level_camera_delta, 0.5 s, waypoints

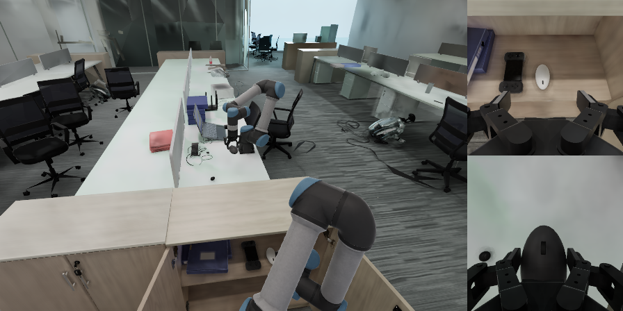R -7 876 1528, 0 100 0, 96 0 28, 58. L 269 1026 733, -9 76 64, 99 0 13, 85. Camera 1342, 0 53 85, 100 0 0

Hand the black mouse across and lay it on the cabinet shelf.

R577473375500508500460 L495365537499500500501
